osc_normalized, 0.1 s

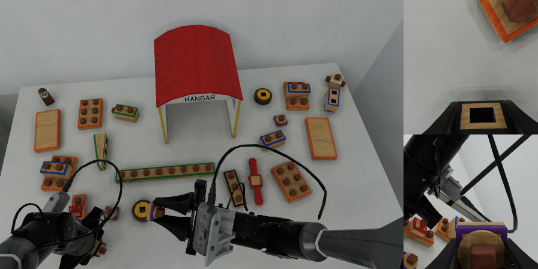R 218 92 189, 33 94 -5, 67 -20 72, 31. L 201 261 36, 7 -2 -100, 87 -49 7, 31. Camera 31 36 772, 50 -6 -86, -11 -99 0

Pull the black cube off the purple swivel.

[0.000, 0.000, 0.000, 0.000, 0.000, 0.000, 1.00, 0.000, 0.000, -0.016, 0.000, 0.000, 0.000, 1.00]
